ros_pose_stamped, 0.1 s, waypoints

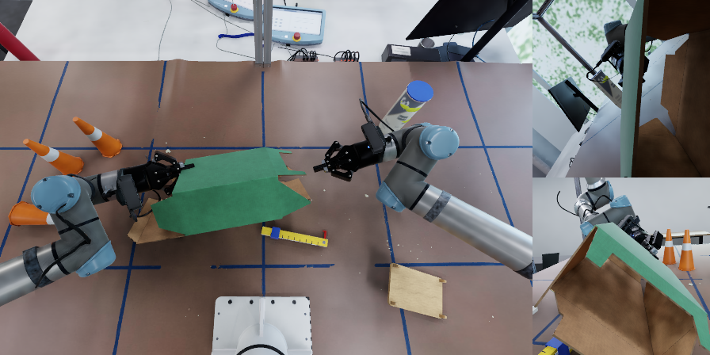R 468 -170 121, -21 95 -24, 98 20 -8, 1. L 470 199 137, 32 -93 -18, -71 -11 -69, 4. Camera 188 -8 796, 35 -1 -94, -2 -100 1
right_pose: {position: {x: 0.4678, y: -0.1696, z: 0.1209}, orientation: {x: -0.515, y: -0.596, z: -0.366, w: 0.496}}
right_gripper: {position: 0.0009}
left_pose: {position: {x: 0.4699, y: 0.1989, z: 0.1371}, orientation: {x: 0.407, y: -0.652, z: 0.623, w: 0.146}}
left_gripper: {position: 0.0040}

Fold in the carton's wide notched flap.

right_pose: {position: {x: 0.4677, y: -0.1644, z: 0.1466}, orientation: {x: -0.606, y: -0.494, z: -0.259, w: 0.566}}
right_gripper: {position: 0.0003}
left_pose: {position: {x: 0.4700, y: 0.1991, z: 0.1371}, orientation: {x: 0.405, y: -0.653, z: 0.624, w: 0.144}}
left_gripper: {position: 0.0000}
